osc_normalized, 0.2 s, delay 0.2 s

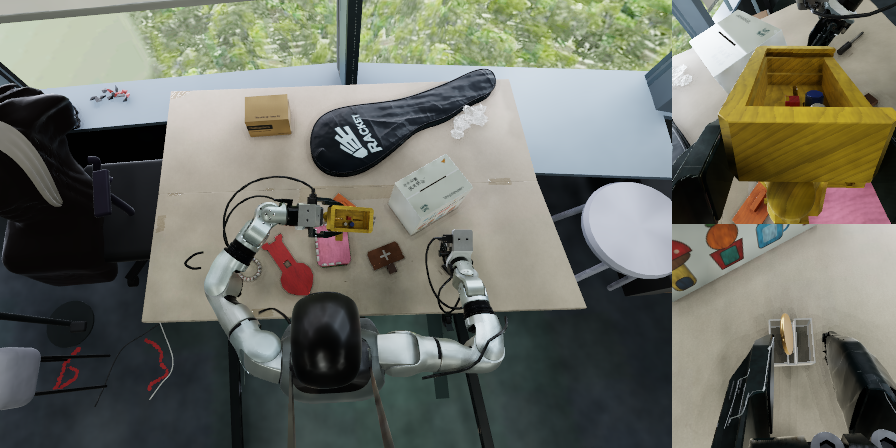R 279 -347 29, 73 -4 -68, -6 -100 0, 29. L 314 -36 194, 0 -95 -32, -94 11 -33, 62. Camera 3 -15 1039, 33 -2 -94, -6 -100 0

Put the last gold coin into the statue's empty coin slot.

[0.000, 0.000, 0.000, 0.002, -0.003, -0.006, 0.83, 0.000, 0.000, 0.000, 0.000, 0.000, 0.000, 0.48]
